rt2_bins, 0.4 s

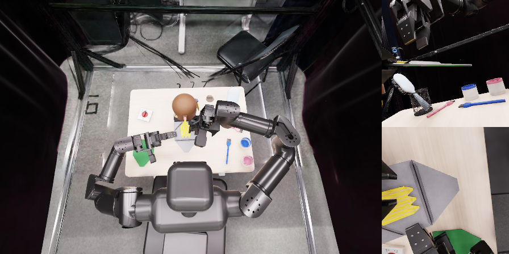R 370 -34 225, -2 32 -95, 19 93 31, 25. L 374 67 173, 18 -98 5, 29 0 -96, 2. Camera 25 1 1270, 33 -2 -94, -4 -100 1

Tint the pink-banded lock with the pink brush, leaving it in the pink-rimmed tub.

0 125 84 106 157 166 60 201 125 128 142 127 167 129 255
